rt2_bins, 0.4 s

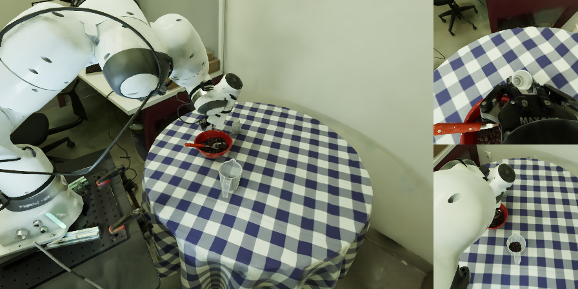R 620 180 45, -3 52 -85, 100 5 0, 42. Camera 194 -562 672, 41 64 -65, 84 -54 0

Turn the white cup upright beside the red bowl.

0 128 128 128 128 128 128 249
